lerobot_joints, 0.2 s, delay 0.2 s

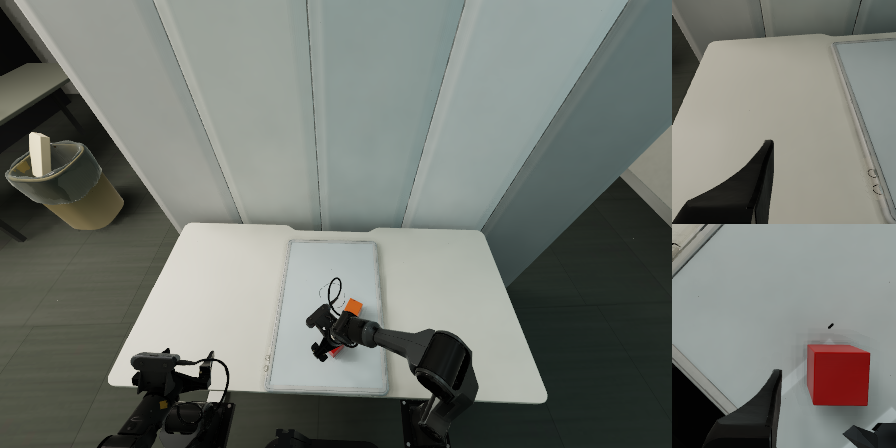R joints 55 99 -52 -7 34 14, 209 -39 100, 18 17 -97, 69 -72 0, 98. L joints -1 3 -30 0 62 3, 113 304 289, 84 1 -55, -4 -100 -8, 100. Camera -74 -52 1000, 65 0 -76, -1 -100 0
{"right_j1.pos": 54.6, "right_j2.pos": 99.2, "right_j3.pos": -51.8, "right_j4.pos": -7.4, "right_j5.pos": 33.8, "right_j6.pos": 14.2, "right_grip.pos": 98, "left_j1.pos": -0.7, "left_j2.pos": 2.8, "left_j3.pos": -30.1, "left_j4.pos": 0.4, "left_j5.pos": 61.9, "left_j6.pos": 3.3, "left_grip.pos": 100}

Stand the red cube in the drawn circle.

{"right_j1.pos": 53.5, "right_j2.pos": 106.5, "right_j3.pos": -46.5, "right_j4.pos": -9.5, "right_j5.pos": 21.4, "right_j6.pos": 15.2, "right_grip.pos": 81, "left_j1.pos": -0.7, "left_j2.pos": 2.8, "left_j3.pos": -30.1, "left_j4.pos": 0.4, "left_j5.pos": 61.9, "left_j6.pos": 3.3, "left_grip.pos": 100}
